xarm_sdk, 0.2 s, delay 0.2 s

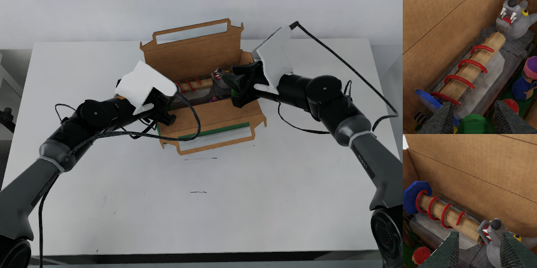R 441 -62 198, 55 68 -48, 74 -66 -10, 32. L 411 88 172, 62 -49 -62, -63 -78 -1, 32. Camera 4 -3 850, 42 1 -91, 0 -100 -1
right.set_servo_cartesian([441.0, -62.0, 197.8, -168.8, -60.5, 38.5])
right.set_gripper_position(290)
left.set_servo_cartesian([410.6, 87.6, 172.0, -179.4, -52.0, -39.2])
left.set_gripper_position(290)

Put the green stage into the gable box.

right.set_servo_cartesian([431.6, -62.5, 171.5, -174.4, -57.0, 47.8])
right.set_gripper_position(293)
left.set_servo_cartesian([399.4, 80.0, 166.5, -182.5, -50.4, -39.4])
